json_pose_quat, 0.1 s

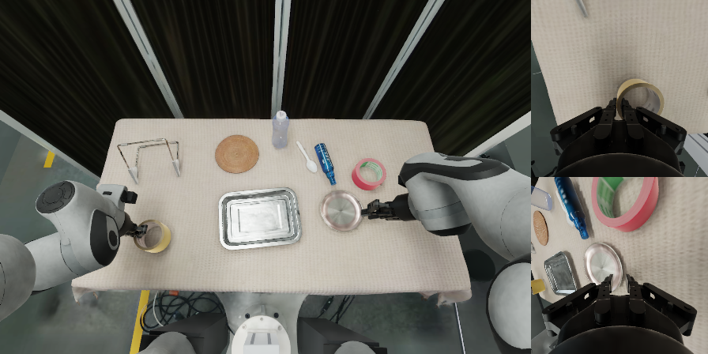R 424 -318 43, 6 49 -87, -12 -86 -50, 26. L 325 391 64, -1 -1 -100, -3 -100 1, 10. Camera 187 3 858, 39 2 -92, 5 -100 0
{"right": {"position": [0.424, -0.318, 0.043], "rotation": [0.257, -0.964, 0.066, -0.014], "gripper": 0.026}, "left": {"position": [0.325, 0.391, 0.064], "rotation": [0.004, 1.000, -0.014, -0.005], "gripper": 0.010}}

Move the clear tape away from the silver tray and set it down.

{"right": {"position": [0.427, -0.319, 0.040], "rotation": [0.259, -0.964, 0.063, -0.017]}, "left": {"position": [0.333, 0.401, 0.056], "rotation": [0.002, 1.000, -0.024, -0.002], "gripper": 0.000}}
